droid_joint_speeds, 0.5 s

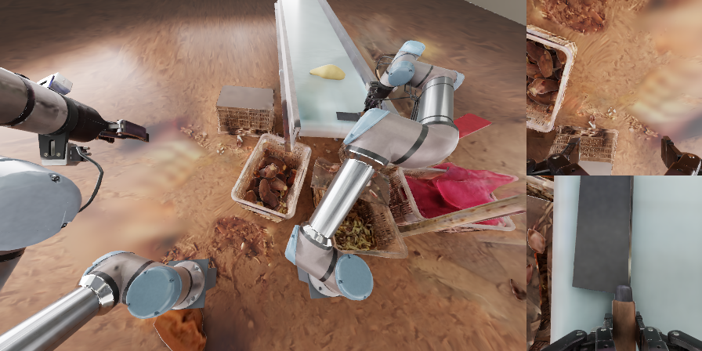R joints 55 -40 39 -88 -89 59, 748 -638 236, 0 1 -100, 100 -6 0, 26. L joints 71 -127 112 -103 -83 -14, 371 337 473, 48 -3 -88, 3 100 -1, 87. Camera 47 -1 812, 49 -6 -87, -6 -100 3

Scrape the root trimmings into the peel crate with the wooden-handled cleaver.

[-0.13, -0.45, 0.48, -0.16, 0.05, -0.09, 1.00, 0.00, 0.00, 0.00, 0.00, 0.00, 0.00, 0.00]
